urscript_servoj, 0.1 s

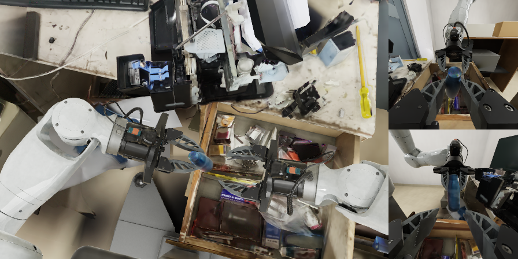R joints -158 33 105 -117 61 -39 20, 259 -60 110, -1 94 -34, 100 1 0, 55. L joints 102 -53 -81 -119 -17 12 -68, 260 11 130, 2 -96 -28, -100 -2 0, 25. Camera 113 -19 786, 30 8 -95, 24 -97 0
servoj([-2.7506, 0.5831, 1.8395, -2.0370, 1.0613, -0.6744, 0.3423]) # right
rq_move(76) # right
servoj([1.7805, -0.9284, -1.4129, -2.0751, -0.2963, 0.2181, -1.1940]) # left
rq_move(174) # left

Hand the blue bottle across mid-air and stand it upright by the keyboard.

servoj([-2.5422, 0.4366, 1.6773, -2.0163, 1.0835, -0.6674, 0.5264]) # right
rq_move(75) # right
servoj([1.9420, -0.8574, -1.6496, -2.1051, -0.3769, 0.1928, -1.2062]) # left
rq_move(253) # left
